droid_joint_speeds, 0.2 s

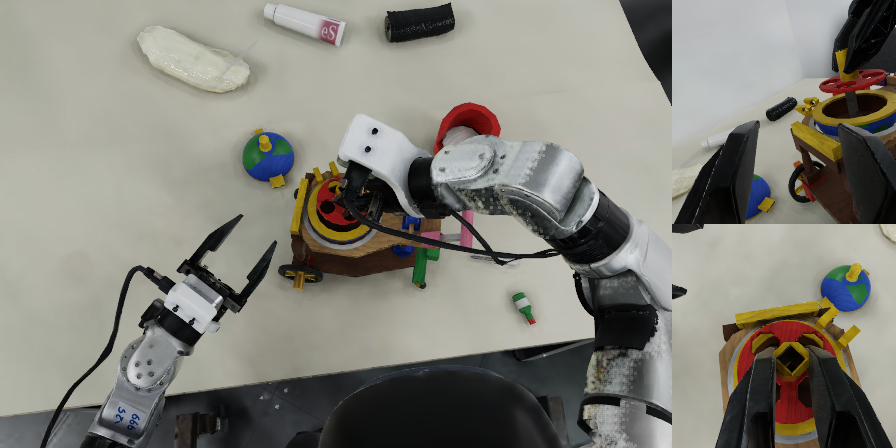R joints -86 -42 36 -1 72 73 16, 328 10 187, 32 68 -67, 90 -44 -3, 16. L joints -7 61 -14 -12 -39 -29 -14, 293 116 176, 69 -70 18, -64 -71 -29, 44. Camera 94 49 686, 37 -5 -93, -13 -99 0

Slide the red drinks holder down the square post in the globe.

[0.01, -0.01, 0.03, 0.01, -0.01, -0.03, 0.01, 1.00, 0.00, -0.02, 0.00, 0.02, 0.03, -0.02, 0.00, 0.48]
